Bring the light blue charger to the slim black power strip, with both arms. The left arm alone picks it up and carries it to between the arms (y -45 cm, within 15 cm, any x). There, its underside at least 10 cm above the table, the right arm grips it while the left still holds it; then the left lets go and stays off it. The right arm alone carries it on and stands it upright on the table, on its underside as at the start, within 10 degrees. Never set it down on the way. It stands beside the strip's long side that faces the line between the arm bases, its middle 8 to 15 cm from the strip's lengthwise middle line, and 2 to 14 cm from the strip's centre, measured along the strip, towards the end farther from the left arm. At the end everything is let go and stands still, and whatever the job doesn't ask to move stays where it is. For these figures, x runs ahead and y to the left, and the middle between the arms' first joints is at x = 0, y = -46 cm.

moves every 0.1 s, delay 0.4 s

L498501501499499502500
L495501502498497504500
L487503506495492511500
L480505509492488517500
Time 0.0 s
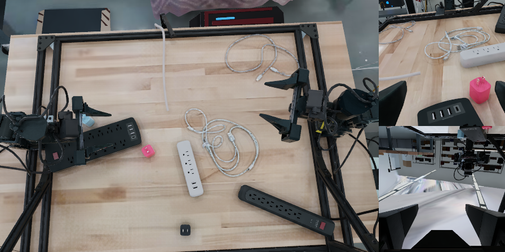C577 R545667303402494521479507402080 L443688290595531510507510401080

L471507514489484524500
L465508516487481529500
L461510516486479532500
L461510515485478531500
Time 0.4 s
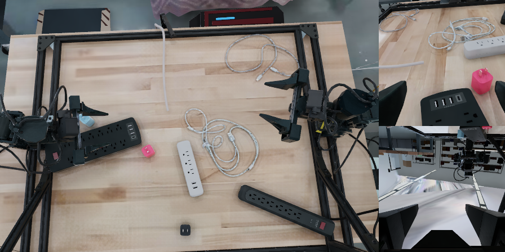C577 R545667303402494521479507402080 L440690291590541515513506401080

L465509514487480528500
L469507512488483526500
L478504508492489518500
L486503504495493511500
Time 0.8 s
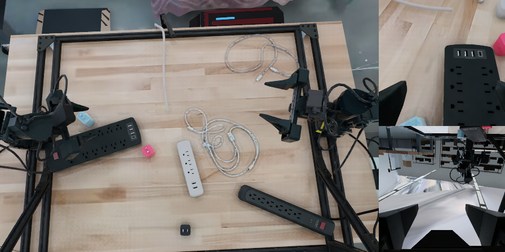C577 R545667303402494521479507402080 L425692297562574524539497408080

L494502502498497505500
L499501501
hold
hold
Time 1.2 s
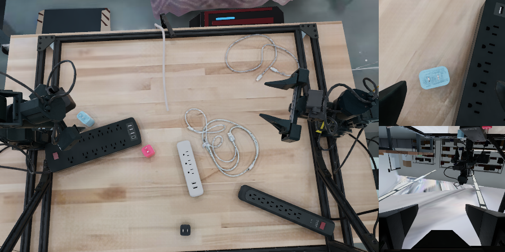C577 R545667303402494521479507402080 L414695301532592521558498419080

hold
hold
L500500500499496500495
L500500500497492501495
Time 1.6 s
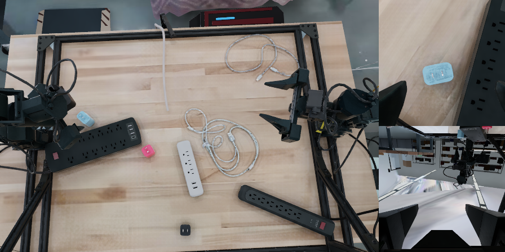C577 R545667303402494521479507402080 L414695301529593520560499420080

L500501500495481503492
L501501499494473504495
L502501498494464505493
L502502499494459507495
L503503499497456506493
L504504499500456506495
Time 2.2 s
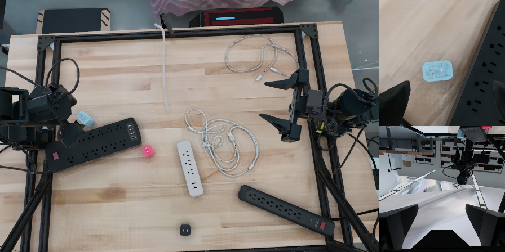C577 R545667303402494521479507402080 L414695301523595520572497431072

L505505498504456506493
L505505498506456505495
L506506498509457504493
L506507498512458504495
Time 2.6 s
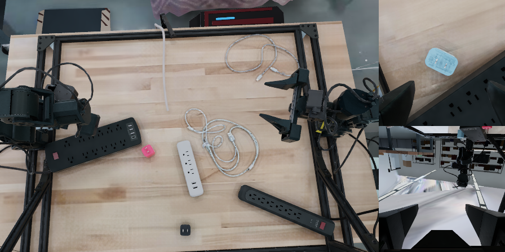C577 R545667303402494521479507402080 L414697300502598522598502481064

L505507498513464503495
L504507498513470502500
L503505499509480501500
L502503499506487500500
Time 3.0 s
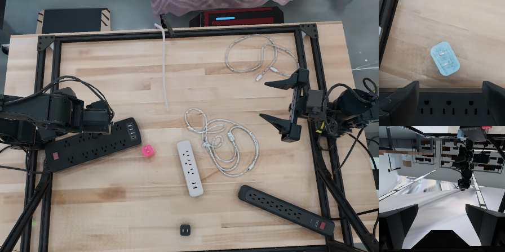C577 R545667303402494521479507402080 L417699299481594527591507541056

L501501500503495500500
hold
hold
hold
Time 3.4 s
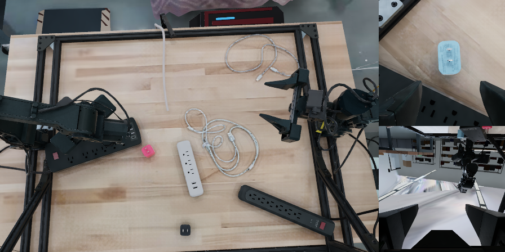C577 R545667303402494521479507402080 L418701298468589531570500572052

hold
L498506501
L497512503
L494522507
